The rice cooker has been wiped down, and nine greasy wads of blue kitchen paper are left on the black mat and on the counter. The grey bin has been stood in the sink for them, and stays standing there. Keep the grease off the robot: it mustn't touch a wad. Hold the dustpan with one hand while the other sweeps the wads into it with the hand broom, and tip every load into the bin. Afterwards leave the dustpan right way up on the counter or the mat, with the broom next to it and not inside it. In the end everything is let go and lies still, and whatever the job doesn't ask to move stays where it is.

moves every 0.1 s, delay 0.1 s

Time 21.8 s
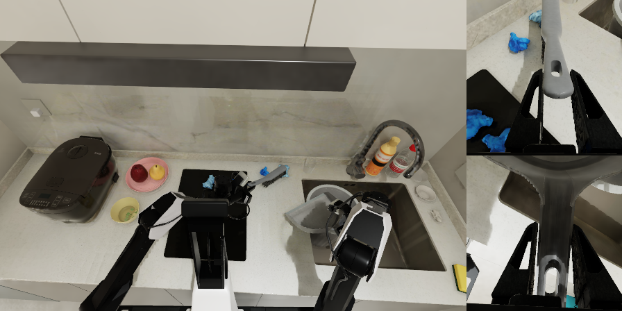C551 R595709329497598519589494545026 L522712385571534562566500425021

R483505496505502504490 L513489510501498499490
R483506497505503504490 L511492511500498500490
R482506496504502504490 L512491510500498500490
R485504497503501504490 L511491508500498500490
R488503498503501503490 L510491506500498500490
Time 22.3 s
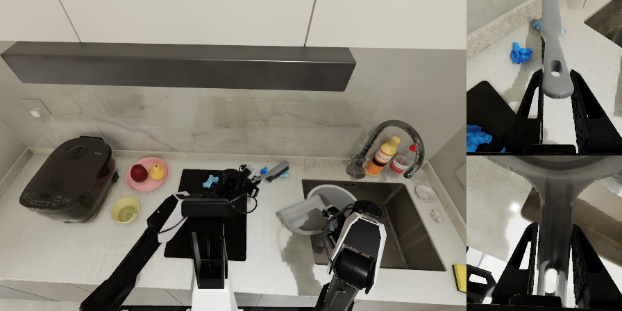C551 R587713327492596525592497540026 L527710390567537564569501427021

R490503499503501503490 L508492505
R490503499503501502490 L507493505500499499490
R491503499502501502490 L506494505
R491502498502500502490 L506493505501498500490
R492502499502500502490 L506493504
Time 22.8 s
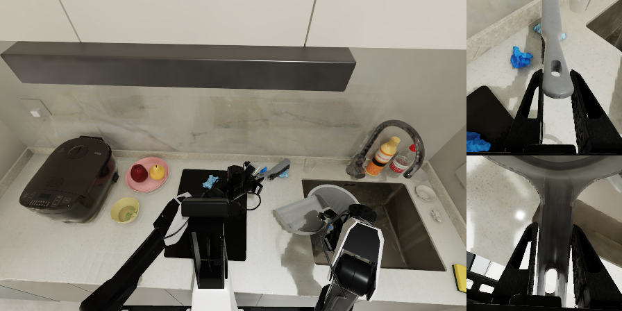C551 R583715326489595529593499537026 L530709393565539565570501429021

R494501499 L505493502
R497499500 L503494501
R498499501 L502494500
R499499500 L502494500
L501495500
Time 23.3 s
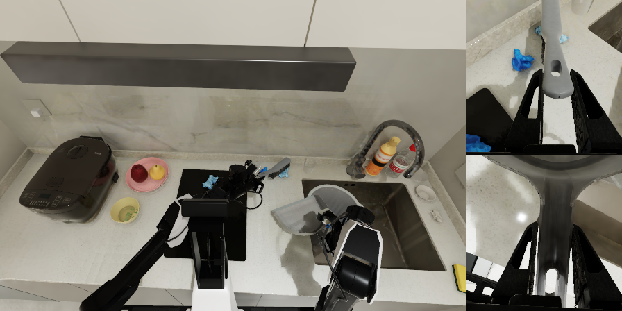C551 R582715326488595530593500537026 L531709394565539565571501429021

L501495500
L501496500
L501497500
hold
hold
